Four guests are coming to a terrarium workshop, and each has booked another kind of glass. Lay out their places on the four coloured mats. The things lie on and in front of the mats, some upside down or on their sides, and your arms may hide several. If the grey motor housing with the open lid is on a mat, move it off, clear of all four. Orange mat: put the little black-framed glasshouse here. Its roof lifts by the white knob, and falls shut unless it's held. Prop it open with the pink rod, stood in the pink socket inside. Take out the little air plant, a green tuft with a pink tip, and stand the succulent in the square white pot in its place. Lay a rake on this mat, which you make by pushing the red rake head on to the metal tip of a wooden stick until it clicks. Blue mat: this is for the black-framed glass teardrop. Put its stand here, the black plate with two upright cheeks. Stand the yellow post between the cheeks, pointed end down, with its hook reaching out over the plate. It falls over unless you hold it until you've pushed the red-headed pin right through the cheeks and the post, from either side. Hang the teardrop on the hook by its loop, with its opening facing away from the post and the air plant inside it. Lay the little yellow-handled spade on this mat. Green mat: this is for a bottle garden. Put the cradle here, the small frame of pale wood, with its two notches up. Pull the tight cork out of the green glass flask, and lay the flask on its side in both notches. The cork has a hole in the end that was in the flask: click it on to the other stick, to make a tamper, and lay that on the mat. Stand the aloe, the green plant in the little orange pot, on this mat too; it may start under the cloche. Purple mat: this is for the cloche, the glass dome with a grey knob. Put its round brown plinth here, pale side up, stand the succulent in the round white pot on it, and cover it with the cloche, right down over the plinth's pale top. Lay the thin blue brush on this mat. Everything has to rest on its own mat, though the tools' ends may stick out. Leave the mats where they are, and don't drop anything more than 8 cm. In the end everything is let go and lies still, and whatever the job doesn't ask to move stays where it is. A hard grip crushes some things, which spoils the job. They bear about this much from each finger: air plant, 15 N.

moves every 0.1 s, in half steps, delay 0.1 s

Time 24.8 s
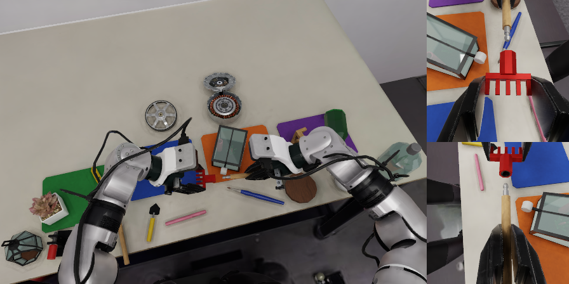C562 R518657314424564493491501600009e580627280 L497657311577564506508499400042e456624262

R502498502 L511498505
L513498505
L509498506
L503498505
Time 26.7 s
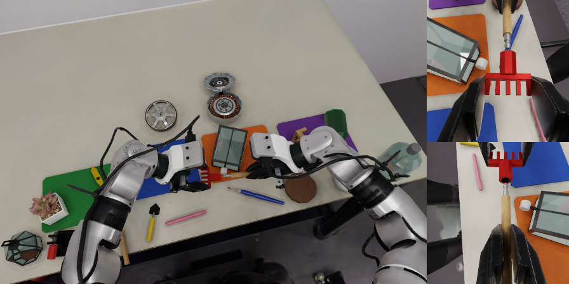C562 R518656314424564493492501600009e580627280 L499656312575565507510499401042e456624263

hold
hold
hold
hold
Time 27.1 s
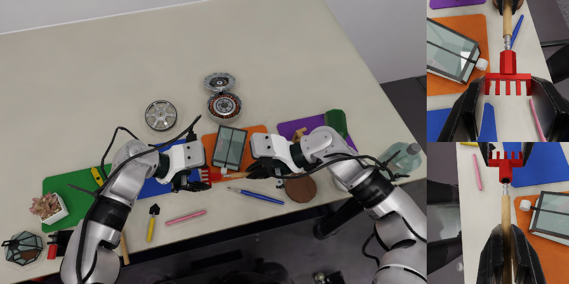C562 R518656314424564493492501600009e580627280 L499656312575566507511499401042e456624263

hold
L502500500
L506498501
L508498502
L510498502
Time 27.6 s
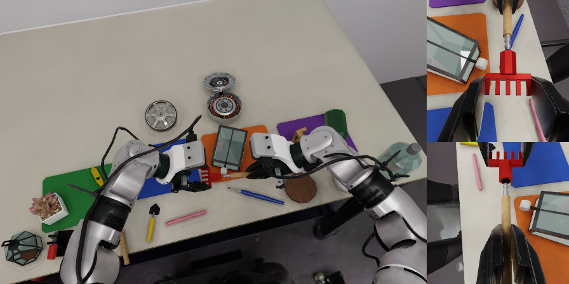C562 R518656314424564493492501600009e580627280 L500656312575566507511499401042e456624263

L510498502
L510498500
L512498501
L514498501
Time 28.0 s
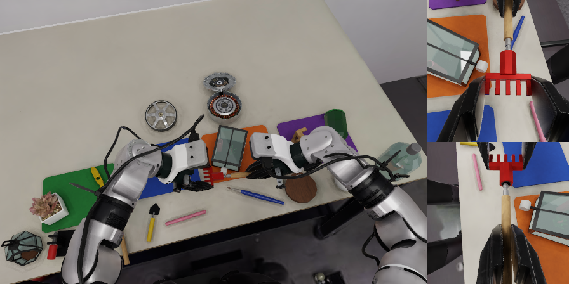C562 R518656314424564493492501600009e580627280 L501656313575566507511499401042e457624263

L516498502
L518498502
L518498502
L518498502
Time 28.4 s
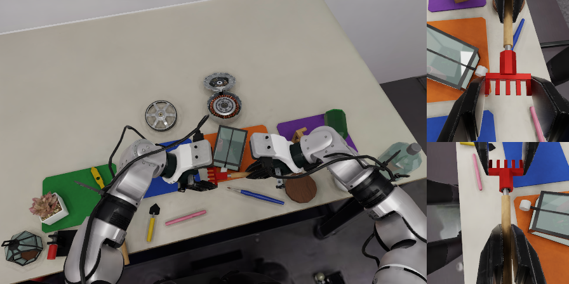C562 R519657314424564494492500600009e580627280 L503656313575566508511499401042e458624264

L518498502
L520498501
L516498500
L510498500
